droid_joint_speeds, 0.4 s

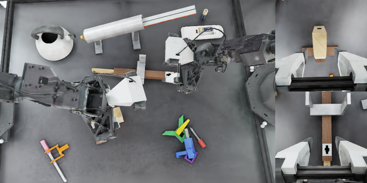R joints -17 -1 50 25 8 -32, 84 -108 68, 9 59 -80, 99 -13 1, 45. L joints -8 7 14 3 61 -21, -45 64 134, 2 -14 -99, -98 -21 1, 50. Camera -164 -5 782, 26 -2 -97, -7 -100 0

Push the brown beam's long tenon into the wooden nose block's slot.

[-0.01, 0.34, -0.12, 1.06, -0.14, -1.05, 0.31, 0.01, 0.21, 0.12, 0.00, -0.31, -0.02, 0.21]
